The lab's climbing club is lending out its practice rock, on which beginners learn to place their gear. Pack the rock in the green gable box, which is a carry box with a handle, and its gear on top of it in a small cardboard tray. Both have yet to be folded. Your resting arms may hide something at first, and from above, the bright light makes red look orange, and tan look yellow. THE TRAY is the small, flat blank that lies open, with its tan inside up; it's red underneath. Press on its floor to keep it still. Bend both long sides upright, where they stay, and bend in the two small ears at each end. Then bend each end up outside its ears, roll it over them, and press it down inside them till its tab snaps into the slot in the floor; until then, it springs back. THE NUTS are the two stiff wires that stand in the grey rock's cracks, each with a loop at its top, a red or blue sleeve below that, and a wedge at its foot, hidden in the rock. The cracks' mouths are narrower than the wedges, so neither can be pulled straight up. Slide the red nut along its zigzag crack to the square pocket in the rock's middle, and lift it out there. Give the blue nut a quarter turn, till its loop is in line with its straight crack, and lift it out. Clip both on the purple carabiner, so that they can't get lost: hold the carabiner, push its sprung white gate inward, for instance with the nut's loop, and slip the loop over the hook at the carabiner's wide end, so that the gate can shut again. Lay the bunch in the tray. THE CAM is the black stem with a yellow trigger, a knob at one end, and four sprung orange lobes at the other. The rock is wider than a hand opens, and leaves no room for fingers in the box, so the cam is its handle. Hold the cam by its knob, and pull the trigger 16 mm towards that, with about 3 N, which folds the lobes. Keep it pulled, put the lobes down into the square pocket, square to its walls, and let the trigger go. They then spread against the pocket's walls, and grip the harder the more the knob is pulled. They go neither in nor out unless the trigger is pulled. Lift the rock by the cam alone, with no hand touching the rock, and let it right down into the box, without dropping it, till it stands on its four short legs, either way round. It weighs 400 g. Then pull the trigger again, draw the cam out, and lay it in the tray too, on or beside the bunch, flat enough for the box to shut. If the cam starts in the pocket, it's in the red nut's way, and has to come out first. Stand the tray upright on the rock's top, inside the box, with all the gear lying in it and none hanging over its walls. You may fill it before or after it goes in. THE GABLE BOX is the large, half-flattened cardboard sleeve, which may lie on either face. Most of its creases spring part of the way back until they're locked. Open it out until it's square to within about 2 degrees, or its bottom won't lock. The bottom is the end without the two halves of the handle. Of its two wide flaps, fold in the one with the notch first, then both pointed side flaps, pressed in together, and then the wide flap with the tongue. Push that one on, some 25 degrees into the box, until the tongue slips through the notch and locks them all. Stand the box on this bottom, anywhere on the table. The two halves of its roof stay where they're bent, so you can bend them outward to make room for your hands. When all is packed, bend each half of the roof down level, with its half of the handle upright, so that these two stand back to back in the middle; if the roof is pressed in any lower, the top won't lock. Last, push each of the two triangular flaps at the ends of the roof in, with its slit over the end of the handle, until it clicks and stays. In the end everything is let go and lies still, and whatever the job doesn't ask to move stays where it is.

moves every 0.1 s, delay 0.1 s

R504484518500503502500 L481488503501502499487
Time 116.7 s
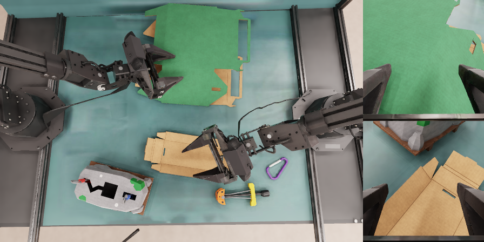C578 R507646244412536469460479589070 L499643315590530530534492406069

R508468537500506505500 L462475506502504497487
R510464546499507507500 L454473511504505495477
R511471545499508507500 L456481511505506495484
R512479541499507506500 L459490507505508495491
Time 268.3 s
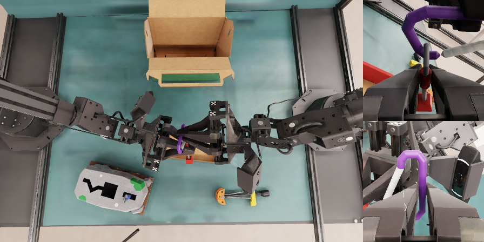C578 R500614260403526501480422559005 L509632254597506475484438423006

R500499502 L501491500499500498509
L501491500499500498532
L502490501499500498525
R499501499 L501490501499500498515
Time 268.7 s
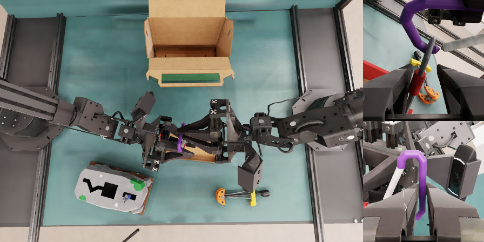C578 R500613261403525502481422559005 L509633254597507475484438423031

R499501499 L501490502
L501489502499500497500
L502489502499499497500
L502489503499499497500
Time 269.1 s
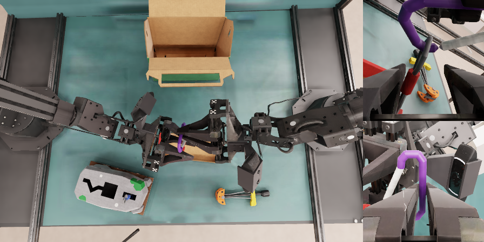C578 R500614261403526501480422559005 L509633253596507474484438423039

L488491506
L474492509499499499500
L455486510500502497500
L444480509501504495500
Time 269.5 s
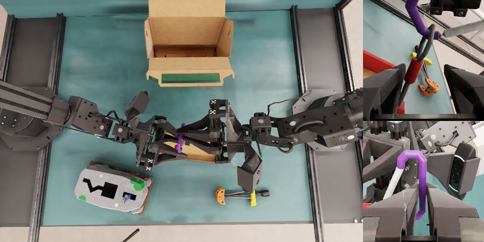C578 R500614261403526501480422559005 L503634254596508474484438423039

L452472496503512490500
L464468483505519487500
R504504500492502499496 L475468476507523485500
R509507500484504498496 L481469474508524484500
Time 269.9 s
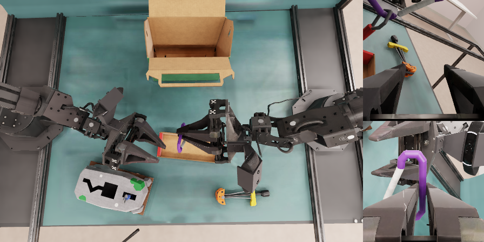C578 R500614261403526501480423560005 L488626250590501457465444425039

R512508500479505499496 L482475475509524485500
R514508498478505499496 L483478476510524486500
R514507498478505499496 L485485479511524487500
R514506497478505500496 L486491481511524488500
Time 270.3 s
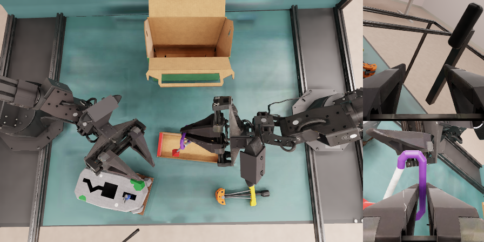C578 R503615262404527502485441579005 L480621240572495431435461435039

R514506497478505500496 L487494484512523489500
R513505497479506500496 L488496485512523490500
R513506497479505500496 L488498487512524490500
R512505497478505500496 L489500488512524490500
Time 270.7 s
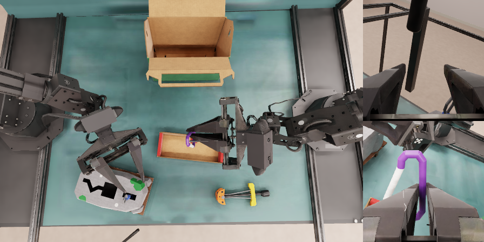C578 R506616262404527502492465593005 L474620232547499412414480454039

R511505497479505500496 L490503490513524491500
R510505497479505500496 L491505490513524492500
R509504497479505500496 L494508493513524493500
R508504497479504500496 L494511494513525493500
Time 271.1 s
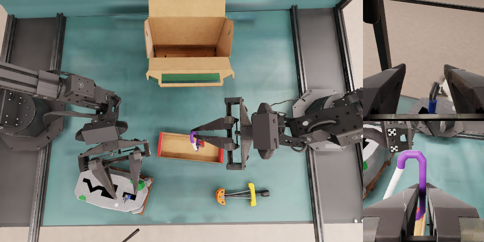C578 R508616262404526502500493600005 L469623228518511402402495481039

R507504497479504499496 L497516497513525495500
R507504498479504499496 L499521499514525496500
R506504498479504499496 L503532505514523498500
R506502498479505500496 L506541509514522500500
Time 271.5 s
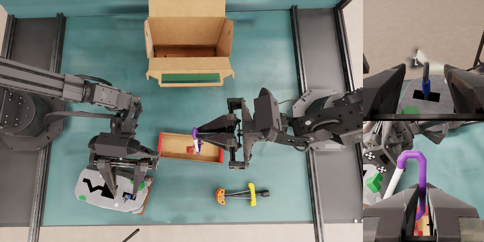C578 R510616261403526501507522597005 L467631226488528405401501512039

R505502498488503500496 L506527507509514501500
R504504498496501500496 L505509504504506500500
R504504496 L504497501
R504505495501498499496 L504494501
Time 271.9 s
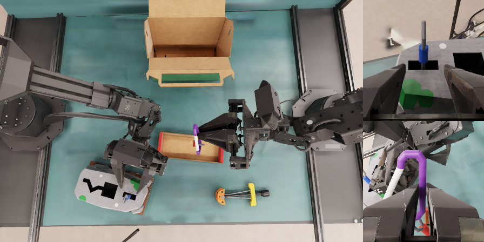C578 R510615262403525502511536593005 L468641228473538412404498529039

R504505495 L504493500
R504505496 L504492500
R504505497 L504492500
R504504497 L505492500
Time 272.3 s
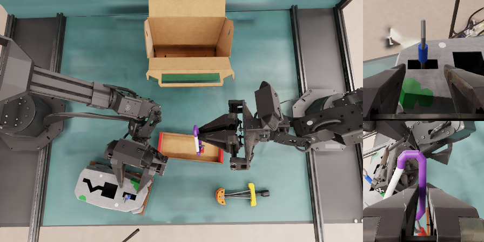C578 R510616261403526501511536593005 L468641228472538412404498529039

R504504498 L505492500
R504505498 L505492500
R504505497 L504493500
R504505497 L504493500
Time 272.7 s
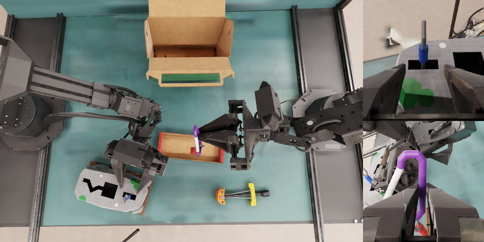C578 R510615261403525501511536593005 L468641228472538412404498529039

R504505497 L504493500
R504505497 L504493500
R504505497 L503494500
R503504497 L503494500
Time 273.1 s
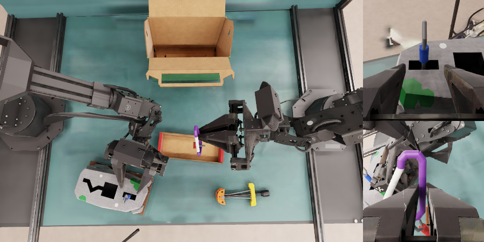C578 R510616261403526501511536593005 L468641228472538412404498529039

R502502498 L503494500
L503495501
L503494501
L502495501
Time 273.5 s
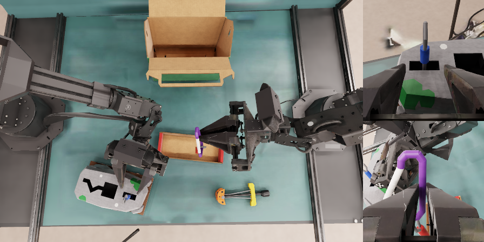C578 R511617260404527501510535593005 L468640228472538412404498529039

L503495501
L502495500
L503495501
L502495501
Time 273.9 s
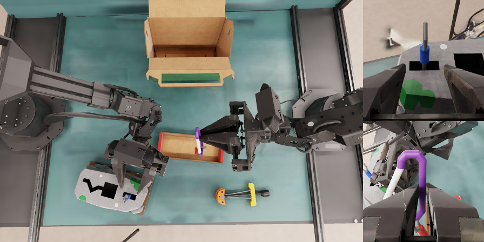C578 R511617260404526500510535593005 L468640228472538412404498529039

L503495501
L503495501
L503495501
L503495501
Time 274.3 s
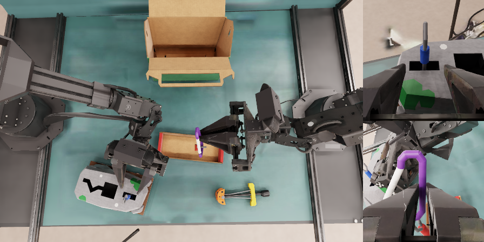C578 R511617260404526500510535593005 L468640228472538412404498529039

L503495501
L502495500
L501496500
L501497500
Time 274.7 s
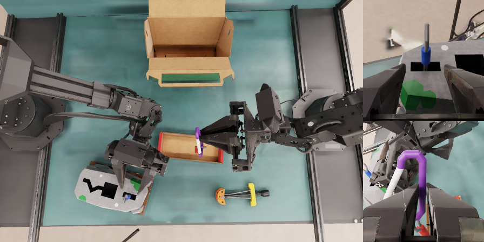C578 R511617260404526500510535593005 L469640228473537411404498529039

L501497501
L501497500
L501497500
L501497500
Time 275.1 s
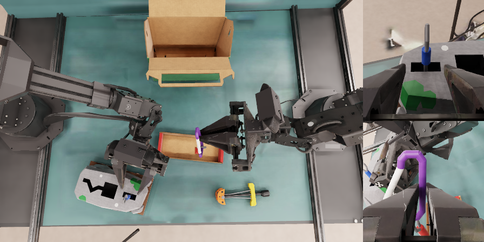C578 R511617260404526500510535593005 L469640228473537411404498529039

L501497500
L501497501
L500498500
hold
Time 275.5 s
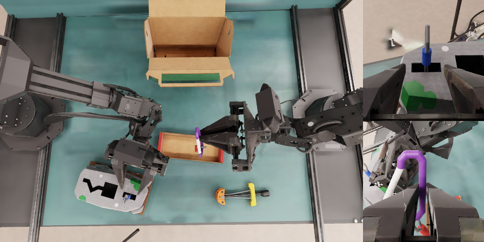C578 R511617260404526500510535593005 L469639228473537411404498528039

hold
hold
hold
hold
hold
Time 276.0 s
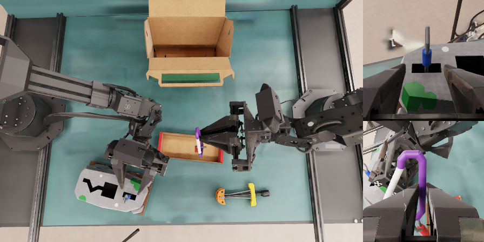C578 R511617260404526500510535593005 L469639228473537411404499528039

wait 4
L495501492
L490502485
L490501484
L490505485500501502500
L493508488
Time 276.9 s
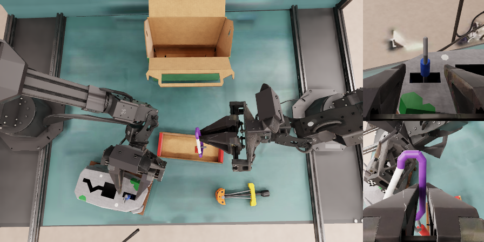C578 R511617260404526500510535593005 L467639224474538411404499528039

L494509490
L494510491
L495510492500501503500
L495509494500501503500
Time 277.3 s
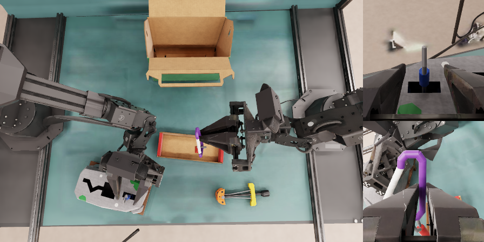C578 R511617260404526500510535593005 L466640221474538411404499528039

L496509496500501503500
L497508498
L497508499
L497507499500500502461
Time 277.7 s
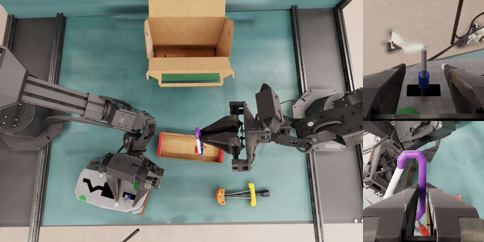C578 R511617260404526500510535593005 L466641220473538411404499528039

L497507499500500502461
L497507499500500503474
L497506499500501502493
L497507499500501502494
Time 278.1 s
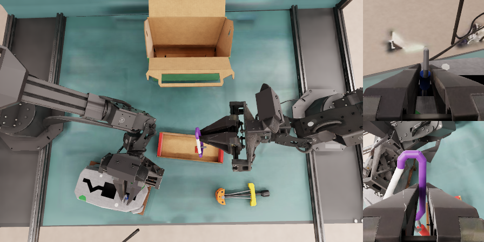C578 R511617260404526500510535593005 L466641220474537411404499528007

L497507499500501502494
L497507499
L497507499
L500503500500500501494
L503500501500500499494
L503500501
L502500500
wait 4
L500501501500492501494
L499501501500483501494
L497501500500478501494
L497501499500477501494
L498501500500477501494
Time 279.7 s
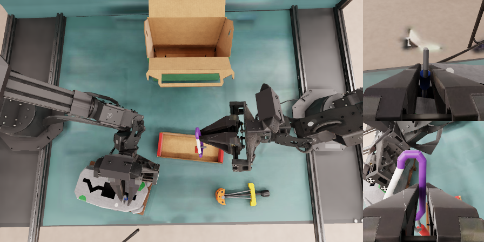C578 R511617260404526500510535593005 L466640220491538408400499509007

L499502500500476502494
L498502499500477502494
L497503499500477502494
L497504500500477502494
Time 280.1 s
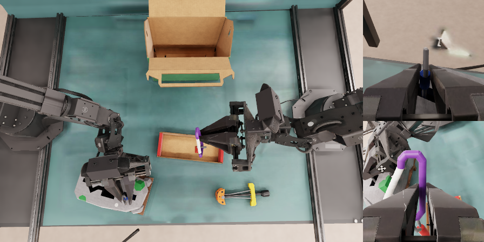C578 R511617260404526500510535593005 L467640220518538409402500480007

L497504501500477502494
L498504501500476502494
L499504502500476502494
L498504502500476502494
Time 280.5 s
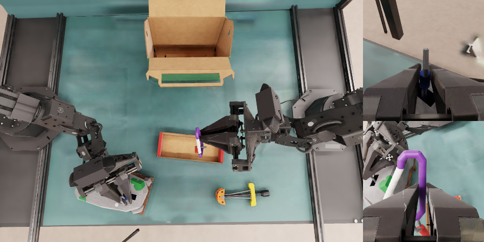C578 R511617260404526500510535593005 L468640220543538418411500453007

L499503502500476502494
L498504502500476503494
L499503503499476503494
L499504502499476503494
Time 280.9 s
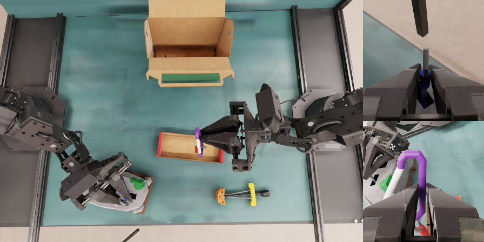C578 R511617260404526500510535593005 L468639221565538434428502430007

L500503501499476502494
L500505501499475502494
L500507502499475503494
L500507501499475502494
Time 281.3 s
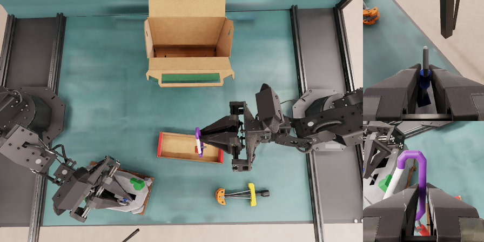C578 R511617260404526500510535593005 L469639221581538455451502413007

L501506501500476501494
L501505501500484501494
L501504500501493501494
L501497500500498500494
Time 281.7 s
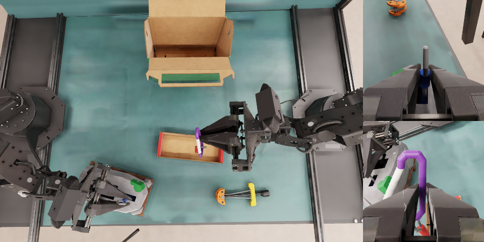C578 R511617260404526500510535593005 L469639222589538475473500404007

L501489498
L501481497
L500478496
L501487498
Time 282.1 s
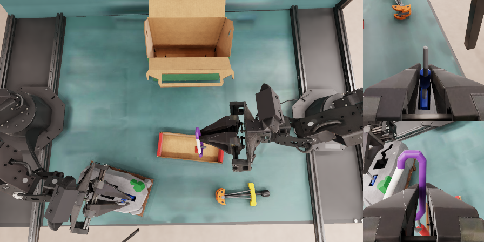C578 R511617260404526500510535593005 L469635222589538477475500403007

L501495498
hold
L502501499
L502501499
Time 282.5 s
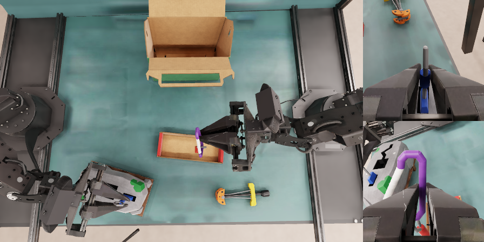C578 R511617260404526500510535593005 L469632222589538476475499403007

L501501499
L501501499
L501501498
L501501498
L501501498
L502501499
L502501499
L501501498
L501501499
L502501499
L501501499
L501501499
L501502499
L501501499
L501501499
L501501499
L501501499
L501501499
L501501499
L501502500
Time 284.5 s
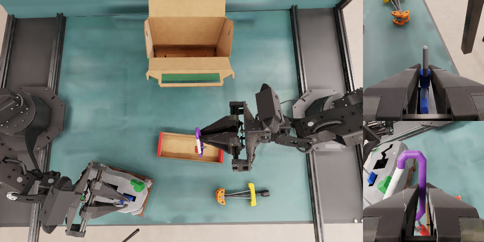C578 R511617260404526500510535593005 L469632222589538476474499403007

L501503500
L501502500
L501502501
R495499501505499500496 L505488503497496498494
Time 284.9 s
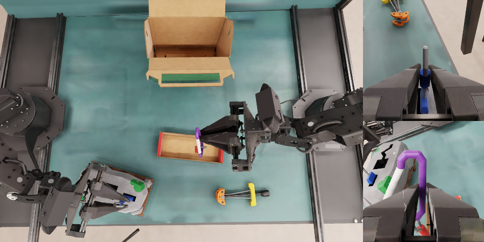C578 R511617260404526500510535593005 L469632222589538475474500404007

R491500500511498500496 L508473505494493497494
R489499500514496500496 L511479506488493495494
R489499501514496500496 L513494507483494495494
R490498501515497500496 L517504507480495494493
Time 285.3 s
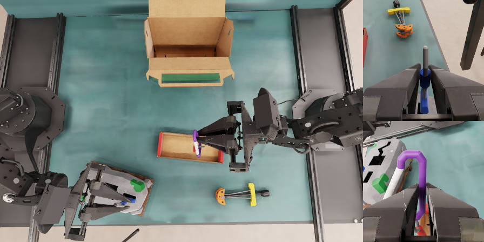C578 R509617260404527500506523597005 L472625222592531478480490403007

R490498501515497500496 L519509507480497495494
R490497501514497500496 L522507506480499495494
R490497500514496500496 L524505505479500496494
R490497501515496501496 L526505507479500497494
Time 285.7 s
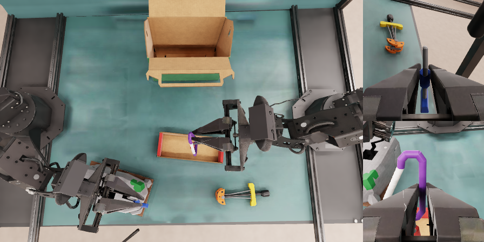C578 R507616260404527500502505600005 L479626224595519475483464409007

R490497502515497501496 L527506508478501498494
R490496502515497501496 L530505510478501498494
R490497502514497500496 L531505511477501499493
R490497502514497500496 L533505515477502500494
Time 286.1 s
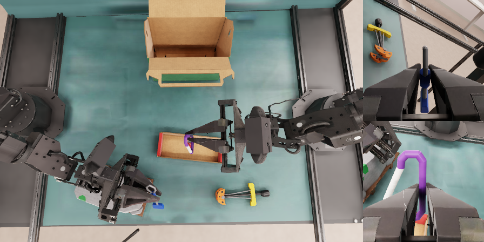C578 R505616260404526500496485599005 L489627227595509470482438423007

R490497502514497500496 L535504518477502500493
R490497502514497500496 L536499530480502500494
R490497502514497501496 L535492539483502501493
R491497502514497501496 L523493529491501500494
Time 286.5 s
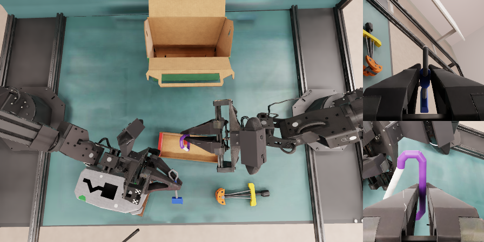C578 R502615260404527501492467594005 L502628235594501467482419445007

R492497502514497501496 L510497514
R494497501509498500496
R496496502503500500496 L499501495
R497497502 L499500497
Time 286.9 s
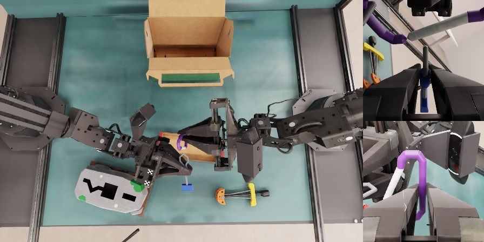C578 R501615260404526501488453588005 L507627241594500467482416448007

R497497502 L499499496
R498497502 L499499497
R499497502 L499500497
R499498503 L499500497
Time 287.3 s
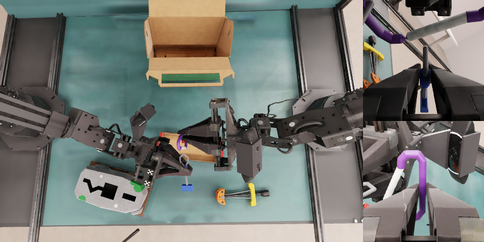C578 R501615260404527501488453588005 L507627241594500467482416448007

R499497502 L499500497
R499497502 L499500497
R499497502 L499500497
R499497502 L499499498
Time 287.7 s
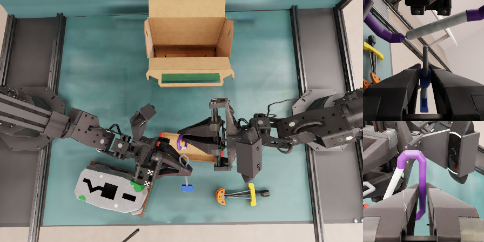C578 R501615260404527501488453588005 L506627241594500467482416449007

R499497502
R499497502
R499497502
R499497502
R499497502
R499497502
R499497502
R499497502
R499497502
R499497502
R499497502
R499497502
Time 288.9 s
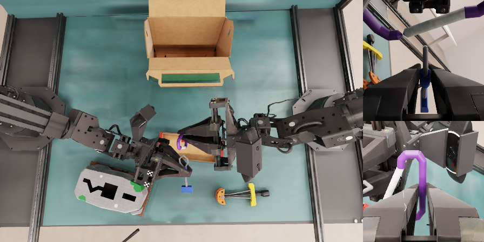C578 R501615261404527501488453588005 L506627240594500467482416449007

R499497500
R500498500
R500498500
R499497500
R500498500
R500498500
R499498500
R499498500
R499497500 L499488500499500498493
R500498500 L498476499498500495493
R499497500 L499478500498500495493
R499497500 L499486501499500497493
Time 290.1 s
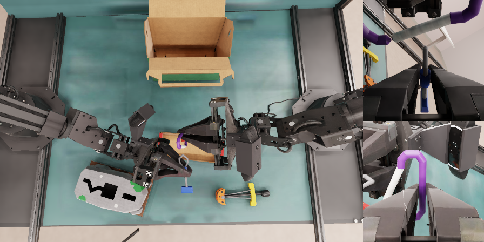C578 R501615261404527501488453588005 L506623240594497467480416450007

R499498500 L500494501
R499498500 L500494501
R500498500 L500495501
R500498500 L500495501
R499498500 L500495501
R499498500 L500495501
R500498500 L500495501
R499498500 L500495501
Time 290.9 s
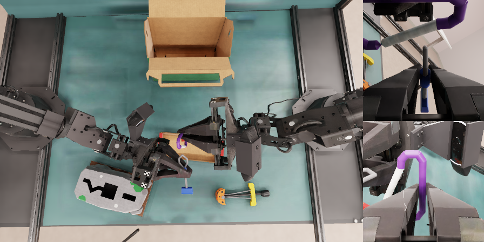C578 R501615261404527501488453588005 L506622240594496467479416450007

R499498500 L500498501
R499497500
R499498500
R500498500
R499497500
R499498500
R499498500
R500498500
R500498500
R499497500
R500498500
R499498500
R499498500
R500498500
R500498500
R499498500
R499498500
R500498500 L501507507
R499497500 L501513514500499501493
R499497500 L502519517
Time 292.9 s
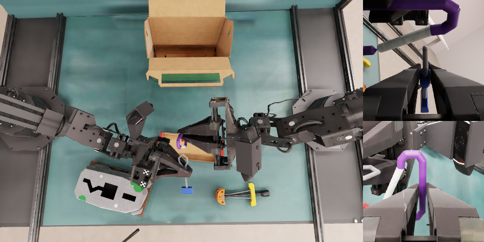C578 R501615261404527501488453588005 L506620241594494466477416451007

R499497500 L500515515
R499498500 L498507512500500501493
R500498499 L498505511
R500498498 L499503511
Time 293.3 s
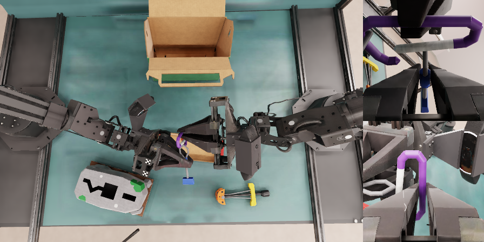C578 R501615262404527502488453588005 L507622246594494467477416451007

R500498498 L499503507
R500498498 L499502507
R500498498 L498502507
R500498498 L498504505501500501493
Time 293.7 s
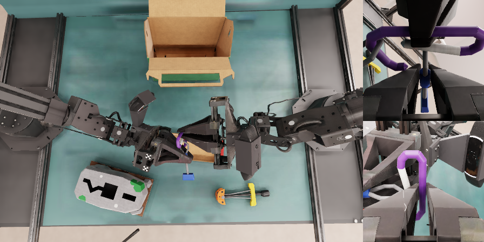C578 R501615262404527502489454588005 L507622248594494467477416451007

R500498498 L499505502
R500499498 L499504502
R500499498 L499504502
R500499498 L499504502
R500499498 L499504502
L499504502
L500504502
